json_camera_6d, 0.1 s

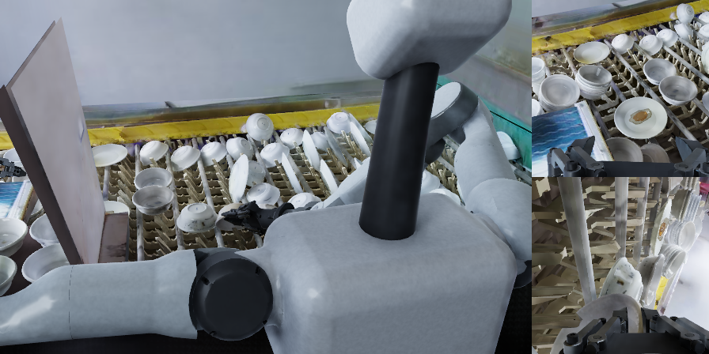R -103 102 1340, -80 0 60, -40 -74 -53, 16. L -534 -12 1064, 19 16 97, 97 13 -21, 89. Camera 783, 0 -88 -47
{"right": {"position": [-0.103, 0.102, 1.340], "rotation": [-0.443, 0.669, -0.596, -0.403, -0.743, -0.534], "gripper": 0.016}, "left": {"position": [-0.534, -0.012, 1.064], "rotation": [0.157, -0.978, 0.135, 0.970, 0.127, -0.210], "gripper": 0.089}}

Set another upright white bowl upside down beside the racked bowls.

{"right": {"position": [-0.100, 0.116, 1.337], "rotation": [-0.421, 0.667, -0.615, -0.467, -0.741, -0.483], "gripper": 0.024}, "left": {"position": [-0.534, -0.012, 1.064], "rotation": [0.157, -0.978, 0.135, 0.970, 0.127, -0.210], "gripper": 0.089}}
